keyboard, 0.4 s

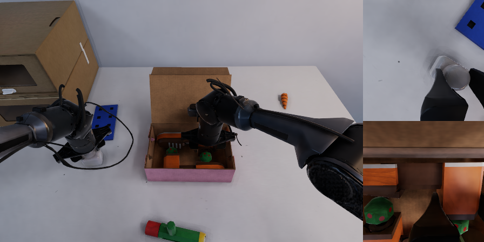R 64 543 365, -1 99 17, 100 2 0, 48. L -272 518 338, -23 94 26, 76 1 65, 38. Camera 575, -1 76 65, 100 1 0

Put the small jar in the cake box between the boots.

R> d2 r40 s6 z10 L> d8 r34 w1 i1 e3 x18
